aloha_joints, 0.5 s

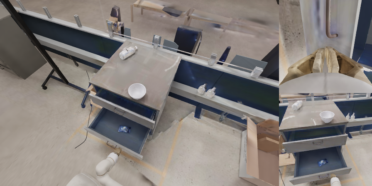R joints -29 66 68 125 -141 66 21, 468 -65 -418, 77 11 -63, 62 10 78, 0. Camera 391 -336 814, 46 32 -83, 57 -82 0
[-0.504, 1.160, 1.183, 2.187, -2.461, 1.154, 0.358, 0.00]

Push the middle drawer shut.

[-0.415, 1.162, 1.127, 1.989, -2.414, 1.037, 0.291, 0.00]
